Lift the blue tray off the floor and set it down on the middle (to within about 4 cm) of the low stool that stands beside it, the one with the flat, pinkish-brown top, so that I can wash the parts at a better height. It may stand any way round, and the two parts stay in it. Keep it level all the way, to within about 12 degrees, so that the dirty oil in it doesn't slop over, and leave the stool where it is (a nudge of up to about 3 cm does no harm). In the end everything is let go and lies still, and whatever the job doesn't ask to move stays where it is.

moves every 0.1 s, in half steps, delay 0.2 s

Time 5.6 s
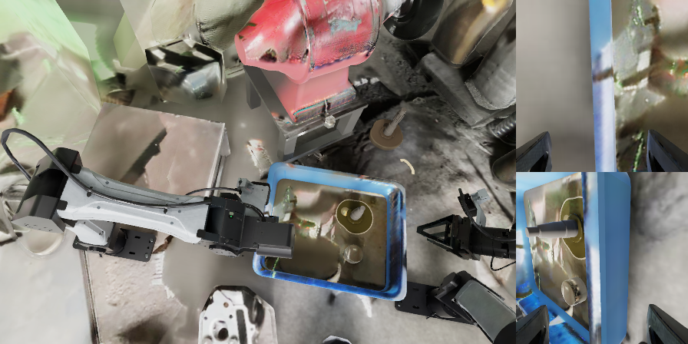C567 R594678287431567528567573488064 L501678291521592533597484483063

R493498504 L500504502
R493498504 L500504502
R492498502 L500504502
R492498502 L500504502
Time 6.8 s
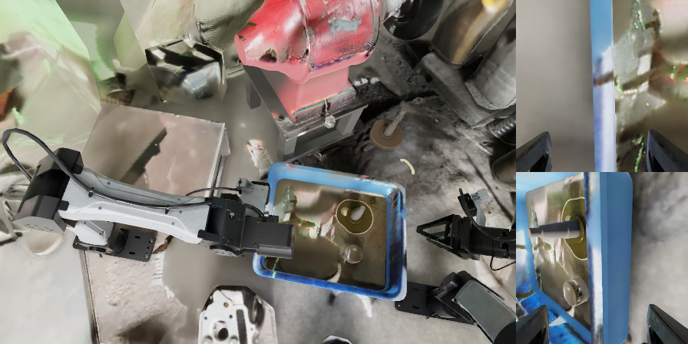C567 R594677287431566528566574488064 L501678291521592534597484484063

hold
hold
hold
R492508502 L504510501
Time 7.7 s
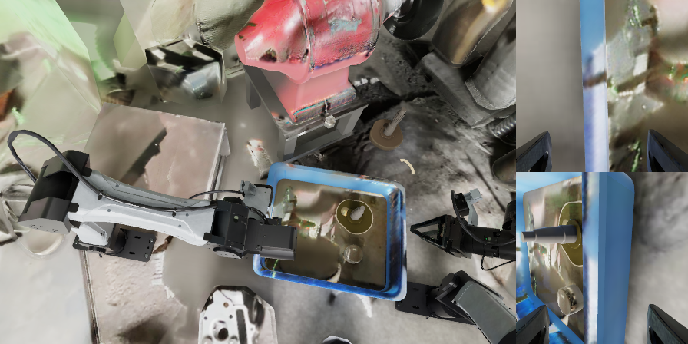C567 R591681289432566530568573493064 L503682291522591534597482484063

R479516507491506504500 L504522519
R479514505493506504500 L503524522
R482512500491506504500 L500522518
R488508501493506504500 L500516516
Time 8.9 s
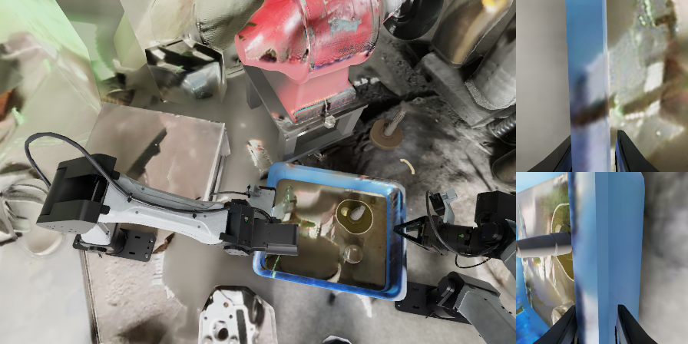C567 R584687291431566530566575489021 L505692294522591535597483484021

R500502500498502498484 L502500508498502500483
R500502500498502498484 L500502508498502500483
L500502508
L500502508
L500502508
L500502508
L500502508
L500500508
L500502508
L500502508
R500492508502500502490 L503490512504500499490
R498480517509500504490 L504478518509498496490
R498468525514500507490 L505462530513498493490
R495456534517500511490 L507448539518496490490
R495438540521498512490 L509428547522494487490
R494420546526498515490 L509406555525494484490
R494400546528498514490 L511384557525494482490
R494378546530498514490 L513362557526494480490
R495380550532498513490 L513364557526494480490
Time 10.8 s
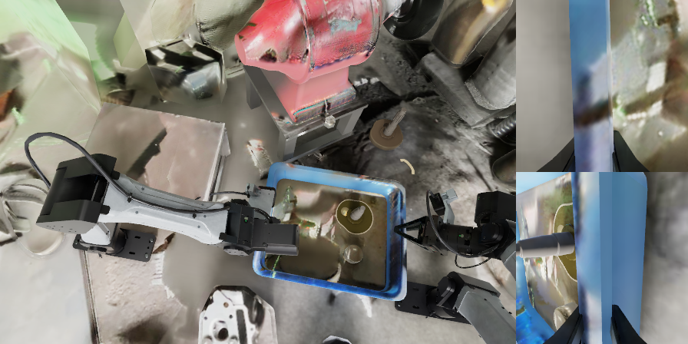C567 R584687291431565530565575488017 L505692294521591535597483484018

R493360551536498512490 L511344559528494477490
R493370549538498514490 L512354561530494479490
R492376553540498513490 L512362561530494477490
R490366547538498514490 L510350559530494477490
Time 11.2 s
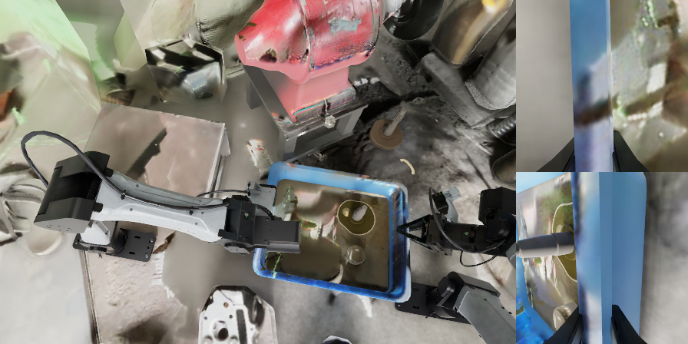C567 R584683290431567527566574485017 L505687293520592532597484484018

R490370545536498514490 L511354557530494477490
R491376549540498513490 L511362559529494475490
R489358543536498514490 L509344555529496475490
R489364540534498515490 L508350554527496475490
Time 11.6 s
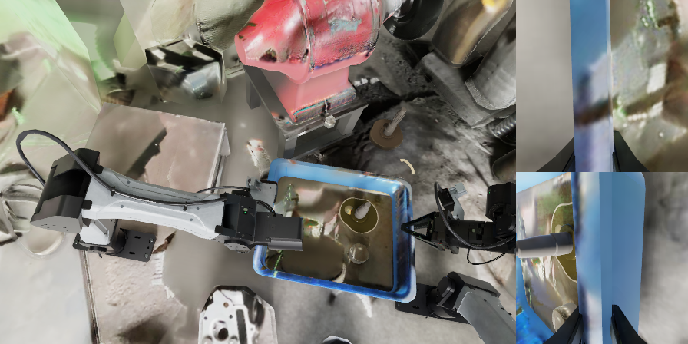C567 R584678291431568526566573485017 L505682293520593532598484485018

R488370546539498516490 L511358555527496475490
R485358540537498516490 L508344554528496477490
R484364539537498516490 L507348550526498478490
R487372542539498516490 L510362551527498475490
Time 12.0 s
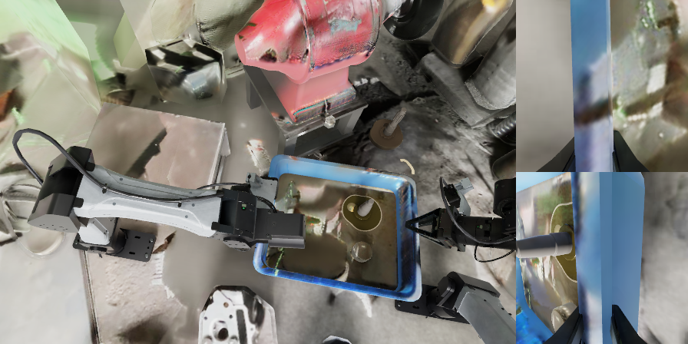C567 R584673290432568526567573484017 L505677293520593532598484485018

R486360538535498517490 L509356549525498476490
R483366535533498517490 L508360545523498476490
R483340535535498517490 L510336543523500476490
R483362535535498517490 L508360545526500478490
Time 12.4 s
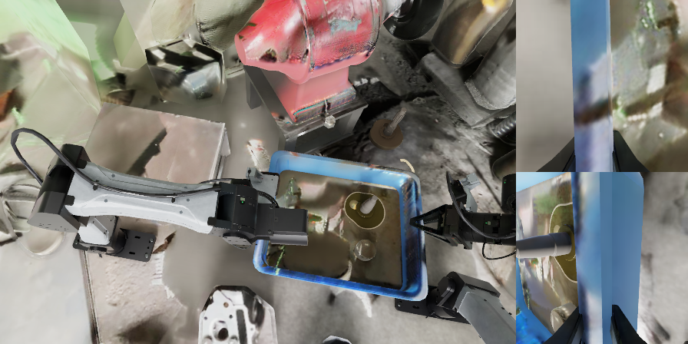C567 R585666290432569525567572483018 L505670293519593531598485485018

R483350533533498517490 L511350539522500479490
R482348527531498518490 L510352535520500481490
R482360527531498518490 L512366534520502479490
R481370525533500517490 L510380535520504479490
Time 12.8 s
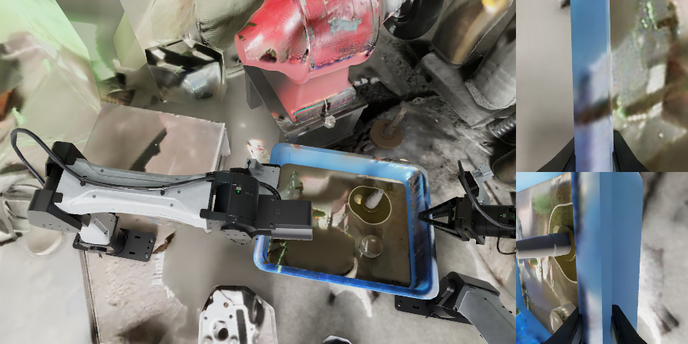C567 R585657291432569524567572483018 L505660293519593531598485486018

R478380521529498518490 L508390533518504481490
R478386521531498520490 L507396531518504481490
R477396524534500521490 L506406534520504481490
R474406520532500521490 L504416536520504481490
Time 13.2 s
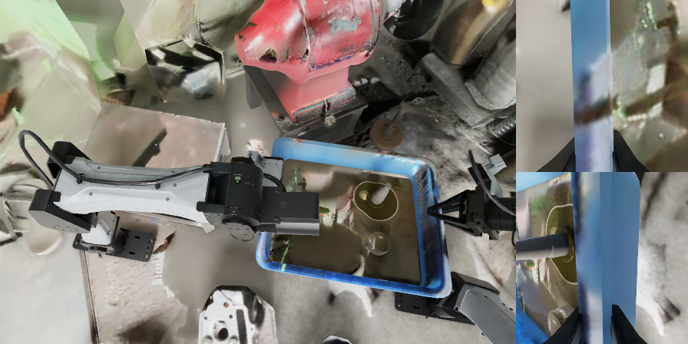C567 R586650291434571523569570482018 L506654293519594530598485487018

R474408520532500521490 L504418536522504481490
R474406520532500523490 L504418536522504481490
R474406520532500523490 L502418536522504481490
R474406520532500523490 L502418536522504481490
R474406520532500523490 L502418536522504481490
R472406521532498523490 L503418538522504481490
R471408519532498523490 L503418538523504482490
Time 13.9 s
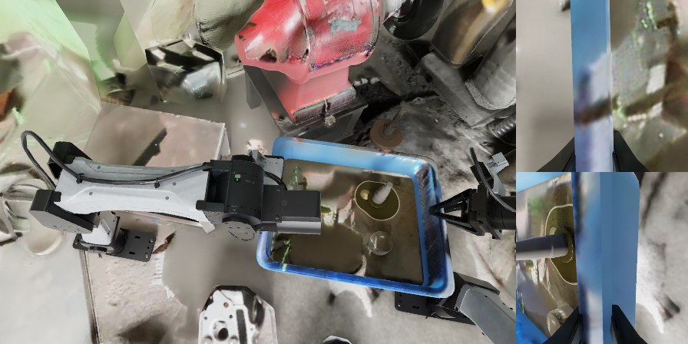C567 R586649291434572523569570482018 L506653292519594529598485487018

R471410519530498524490 L502418536521504483490
R471410519530498524490 L502418536521504483490
R471412519530498524490 L502420536520504481490
R471412519530498524490 L502422534520504481490
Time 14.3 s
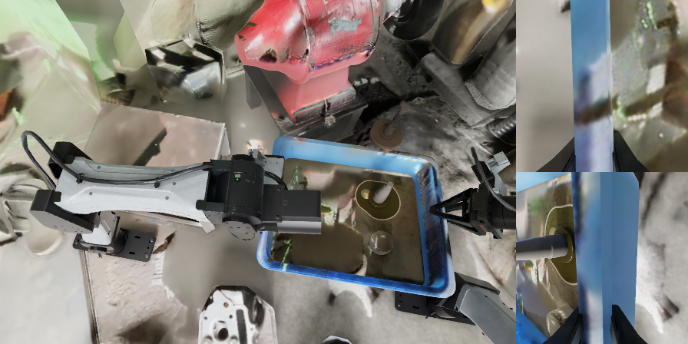C567 R586649291434572523570569482018 L507652293519594529598484487018

R471412519530498524490 L502422534521504483490
R471412519530498524490 L500422535521504483490
R472412521530500524490 L502422534520504481490
R472412521530500524490 L502422534520504481490
R471416519529498526490 L500422535521504483490
R471418517529498526490 L499424533521504483490
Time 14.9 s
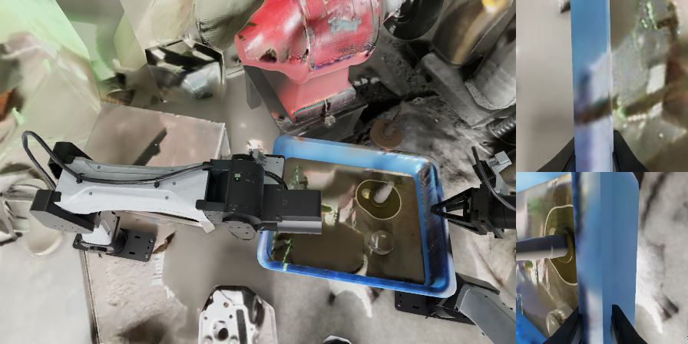C567 R586648292435572524570569483018 L507652293519594530598484487018

R469418517529498526490 L499424533521504483490
R469418515529498526490 L500424535521504483490
R469418515529498526490 L498424537521504483490
R469418515529498526490 L498424537521504483490
R469418515529498526490 L498424535521504483490
R469418515529498526490 L498424535521504483490
R469418515529498526490 L498424535521504483490
R469422515527498527490 L497424533519504483490
R468428511525496529490 L497426531517506484490
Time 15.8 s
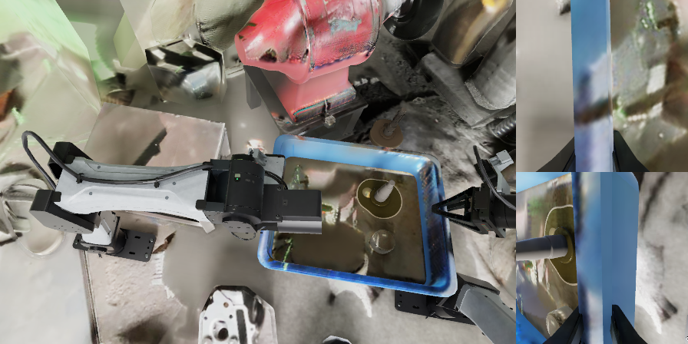C567 R587647292436573525571569483018 L507652293520593531598484488018

R465438510521496530490 L494428528515506486490
R465442508519496530490 L493432524513506487490
R463442508519496530490 L493430524513506487490
R463442508519496530490 L493432524513506487490
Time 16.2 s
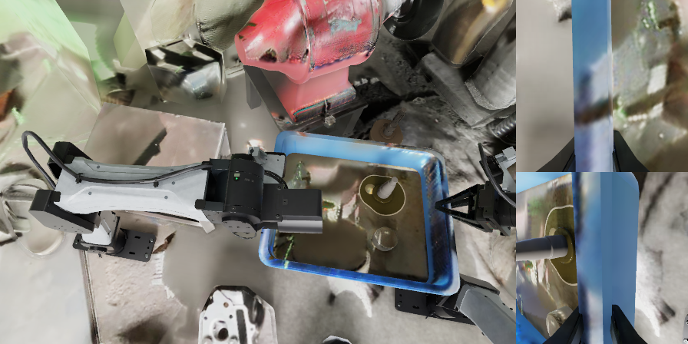C567 R587645292437573527572568485018 L508651294521592533598483488018

R465442510519496530490 L493430524513506487490
R465444510519496530490 L493432524513506487490
R465444510519494530490 L493430524513506487490
R465444510519494530490 L493432524513506487490
R465444510519494530490 L494430526513506487490
R465444508519494530490 L492430527513506487490
R465444508519494530490 L492432527513506487490
R465444510519494530490 L492432527513506487490
R465444510519494530490 L492432527513506487490
R465444510519494530490 L492432527513506487490
R465444510519494530490 L492432527513506487490
R465444508519494530490 L491434525513506487490
R467450508517494531490 L493440522513504487490
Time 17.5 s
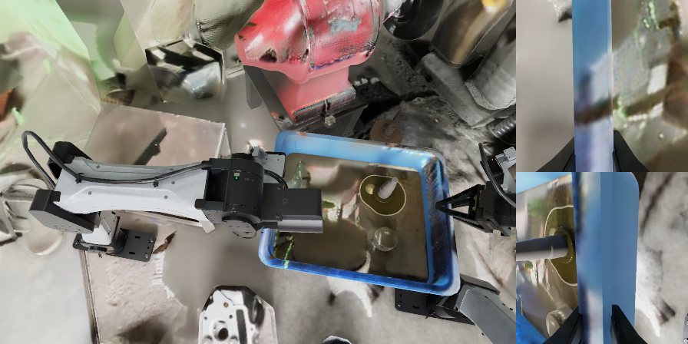C567 R587645292437573527572568485018 L508651294521592533598483487018

R466456506517494529490 L495448515509504488490
R470462505515494527490 L496454511508502488490
R470464505514494526490 L498458511508502488490
R471466507514492526490 L498460511508502488490
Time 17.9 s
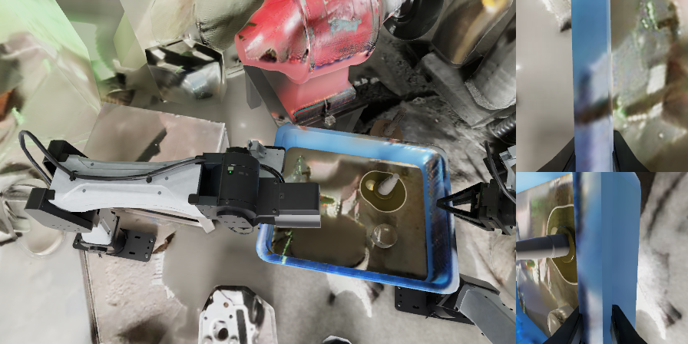C567 R586643293436571529570570486018 L507648296521591535597483485018

R471466507512492526490 L498460511508500488490
R473466506512492526490 L498460511508500488490
R473466506514492526490 L498460511508500488490
R473466506514492526490 L498460509508500488490
R473466506514492526490 L498460509508500488490
R473466506514492526490 L498462509506500488490
R473466506514492526490 L498462509506500488490
R473466506514492526490 L498464509506500488490
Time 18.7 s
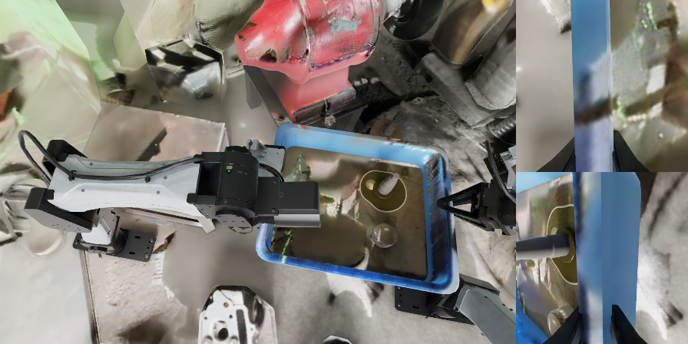C567 R586642293436571530570570486018 L507647296522591535597483484018

R473468506514492526490 L498464509506500488490
R473468506514492526490 L498464509506500488490
R473468506514492526490 L498464509506500488490
R473468506514492526490 L497464507506500488490
R475468506514492524490 L497466507506500488490
R477470505511492522490 L497470505504500491490
R479474505511492520490 L499476504502498491490
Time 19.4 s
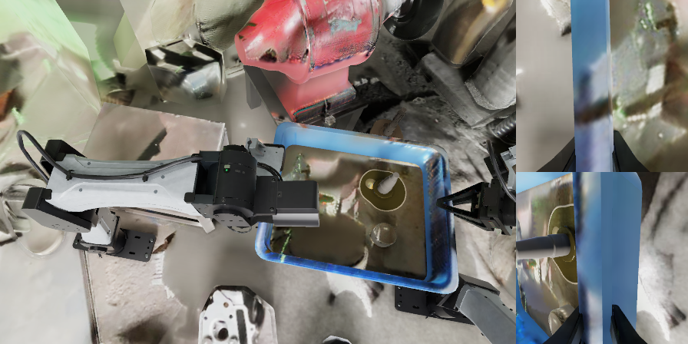C567 R586642293434569530569571486018 L506646297522591536597483483018

R481478504510492518490 L500478502500498492490
R481478504510492516490 L500480502500498492490
R481478504510492516490 L500480502500498492490
R481480504510492516490 L500480502500498492490
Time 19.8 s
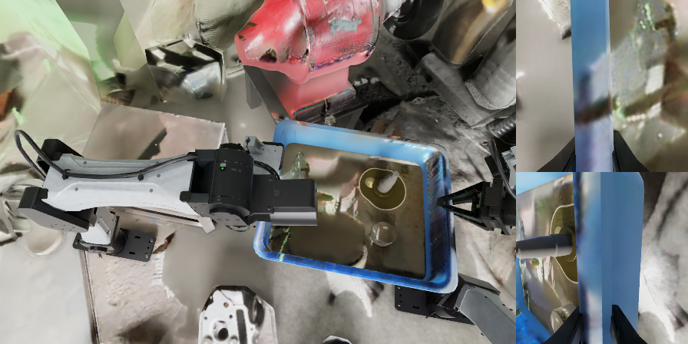C567 R585641293433568531567573487018 L506645297523590537597483483018

R479480505510492516490 L502480502500498492490
R479478505510492516490 L502480502500498492490
R479480505510492516490 L502480502500498492490
R479480505510492516490 L504482501500498492490
R479480505510494516490 L504482501500498492490
R481480504510494516490 L504484501500498492490
R481480504510494516490 L504484501500498492490
R481480504510492516490 L504484501500498492490
R481480504509492514490 L504486501500498492490
R481480504509492514490 L504486501500498492490
R481482504509492514490 L504486501501498494490
R481482504509492514490 L504488501501498494490
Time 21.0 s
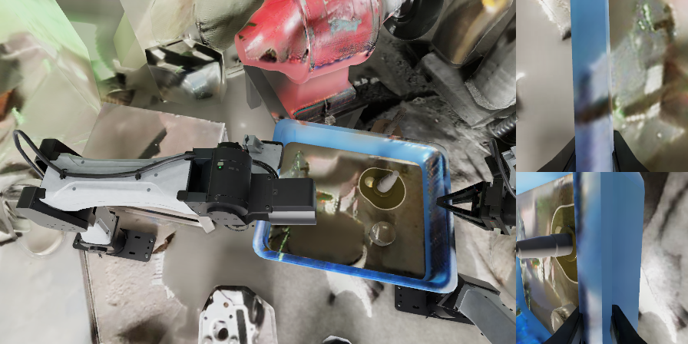C567 R585640293432567531567573487018 L506645297523590537597482482018

R481482504509492514490 L504490499501496494490
R482482504509492514490 L504490501501496494490
R482482504509494514490 L504490501501496494490
R481482504509492514490 L504490501501496494490
R481482504509492514490 L506490499501496494490
R481482506509492514490 L506490499501496494490
R481482506509492514490 L506490501501496494490
R481482506509494514490 L507490503499496494490
R481482506509494514490 L507492503499496494490
R481482506509494514490 L506492501499496494490
R483484506509494512490 L506494499499496494490
R483484506509494512490 L508494498499496494490
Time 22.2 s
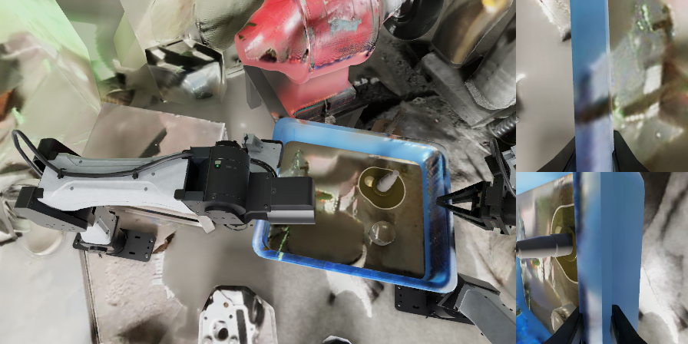C567 R585640293432566531566574487018 L506644297524590537597482482017

R483484506509494512490 L508494498499496494490
R483484506509494512490 L508494498499496494490
R482484504507494513490 L508494498499496494490
R482484504507494513490 L508494498499496494490
R482484504507494513490 L506496499499496494490
R482484504507494513490 L506496499499496494490
R482484504507494513490 L506496499
R482484504507494513490 L506496499
R472490504508494508490 L487508507498498498490
R464496504507494505490 L468520513497498503490
R450508505504500501490 L444532517494500508490
R444526505500506498490 L428544518491504512490
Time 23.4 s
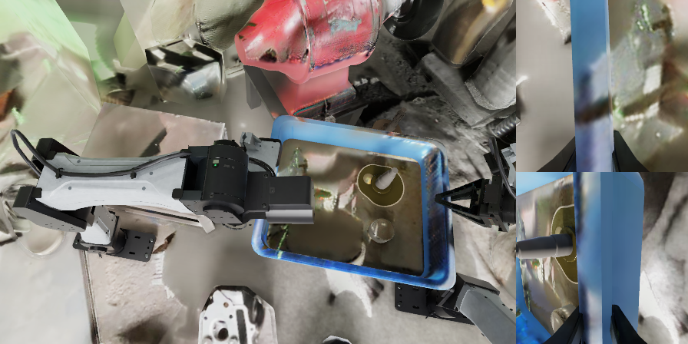C567 R584639295432565533566574490018 L504643298524589539597482483017

R453534501493508497490 L436548515489504513490
R456532506493514497490 L432548518489504515490
R455524519501518494490 L423546524491504514490
R450516534508522492490 L413544534495504515490
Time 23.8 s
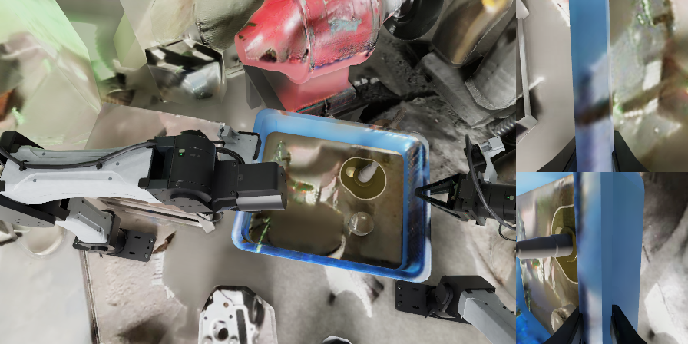C567 R575640297432565535567574491018 L495644301525590536596481482017

R476512530508522490490 L436540527497502513490
R476512538509524488490 L436540527495502513490
R466514551511526485490 L427542531495500515490
R452514568513530485490 L410540539496500517490
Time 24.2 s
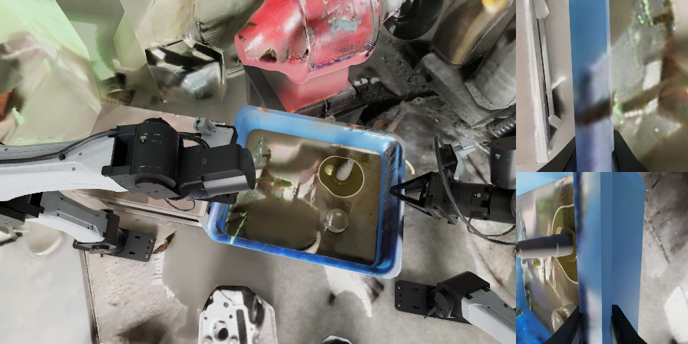C567 R564641298433565535565575488017 L485645304525591533596481479017

R475512563515528484490 L431538532498500517490
R479500562517532484490 L437540531497500515490
R477486563521534485490 L435540531497502513490
R464472574528538487490 L421538539499500513490
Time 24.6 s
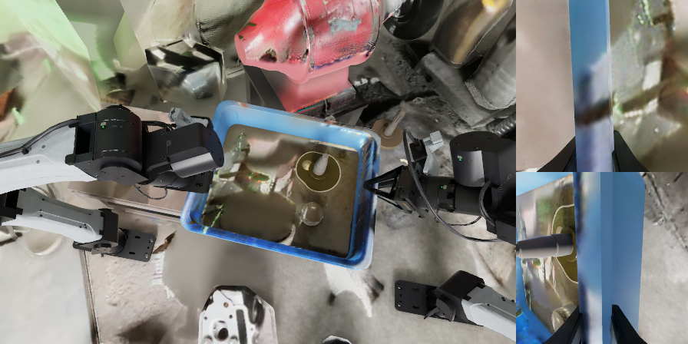C567 R552642302432565534564575485018 L473645308524592531596482478017

R480462574532536489490 L440530534501500512490
R483452576535538492490 L442528534501500512490
R478446575536540494490 L440534532496500511490
R463440580536540496490 L428536535494500510490
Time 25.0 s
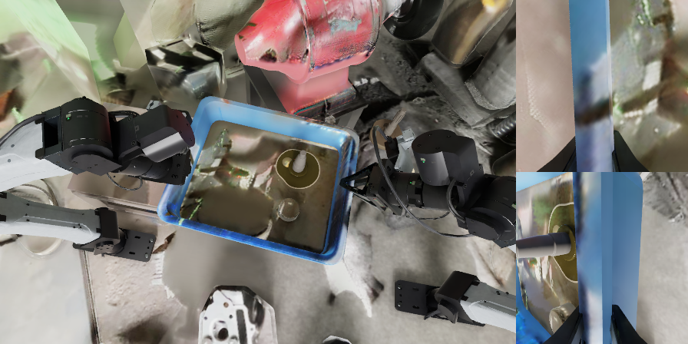C567 R542643304434566535565574483018 L463645312525592530595482476017

R481440578536538496490 L447536527494500510490
R481440576536540496490 L449534528492500508490
R474440576536542498490 L447536531489502507490
R465442580536542498490 L440536532489504505490
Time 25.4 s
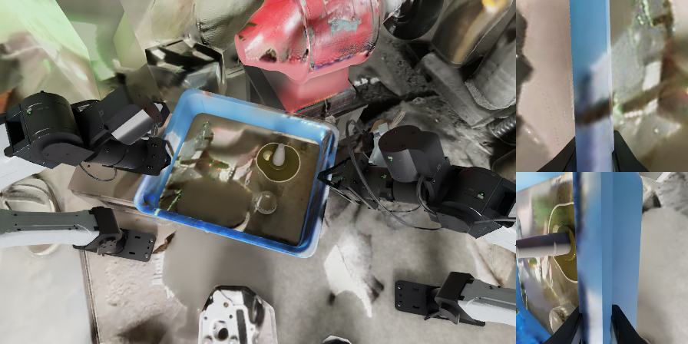C567 R531643306435566536565574482018 L452645317526592531595482474017

R457440582536542498490 L436532535488504501490
R459438579536542498490 L443530538485508495490
R463438578538542497490 L451530538486512491490
R465438580538542497490 L456528543485514487490
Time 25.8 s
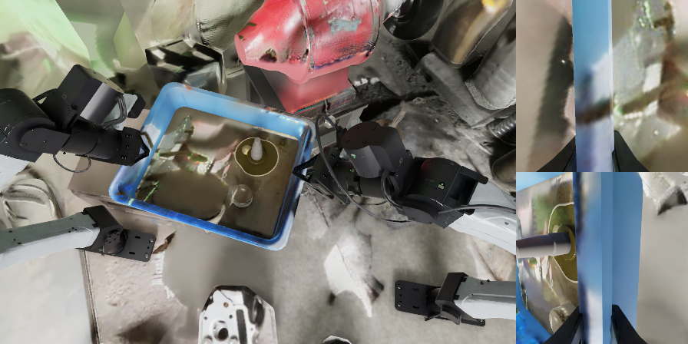C567 R518642309435567537564574480018 L439645322526591531595482474017

R466434577538542497490 L460526550485514481490
R465434578538544497490 L464522559484514477490
R472430576540544497490 L470514564487516472490
R478422573543542498490 L474504567493514469490
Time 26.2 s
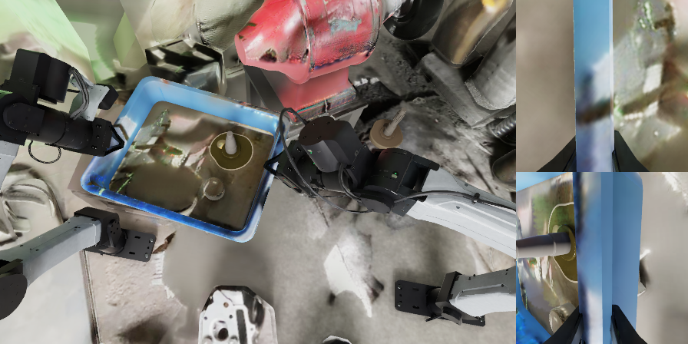C567 R504643313436567538564573478018 L426645327526592530594482472017

R482412572547540498490 L477492569500512465490
R487406571549538497490 L479486570506510462490
R482404572549538497490 L474486574507510459490
R477404569549538497490 L468488575511508458490
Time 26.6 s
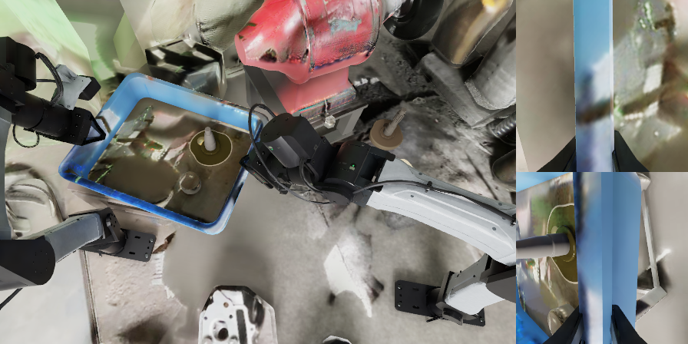C567 R492645315438568539563573473018 L414646332526593527594483469017

R476404567547538499490 L465490578513508456490
R480412566547538499490 L466500577517508457490
R486418565547538499490 L471508579519506457490
R511432559546536496490 L499522566516506453490
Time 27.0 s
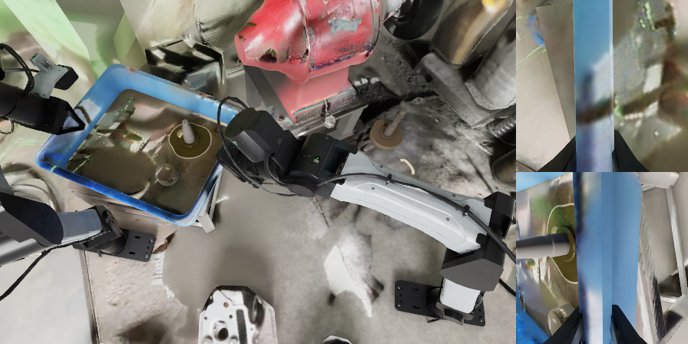C567 R479644319439568541562573472018 L402646338526593527593483467017

R533442556546536496490 L521528557516504451490
R551444552545534492490 L539528546513502450490
R559452550545532490490 L546534541511500448490
R561458550542532488490 L547536534509500449490
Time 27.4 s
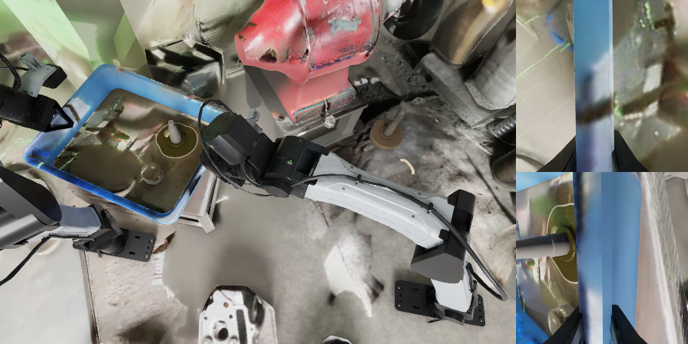C567 R472648320439567542561574471018 L395648340526593526592484465017

R565464549540532487490 L550538530507498449490
R567466550538530487490 L551540525503496450490
R569468550538530487490 L554540522501496451490
R569474550536532486490 L556538520499496449490
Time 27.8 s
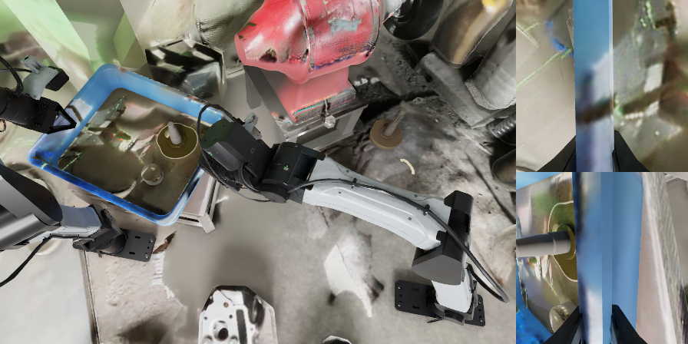C567 R472649319439566545561575473018 L395651342528592529591484462018

R569480550533532482490 L555536518496496448490
R569488550532532480490 L557536516494494446490
R569498550532532478490 L557536516494494446490
R568510548529530475490 L558538513492494446490
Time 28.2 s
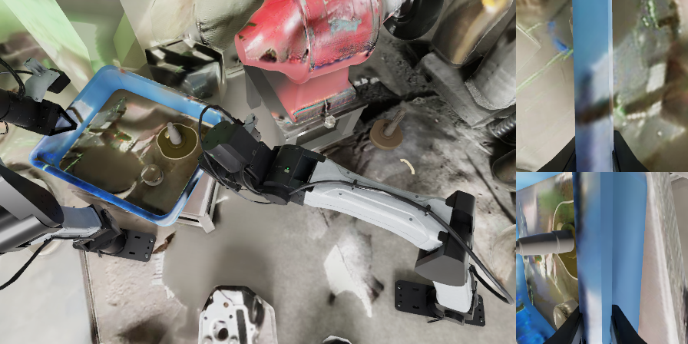C567 R471649319438564545560576474017 L395652342527591530591486462018

R568520548529530473490 L558540511490494447490
R568536546526530469490 L560544509487494445490
R568548546523530468490 L561546507486494446490
R568550546523530468490 L561546507486494446490
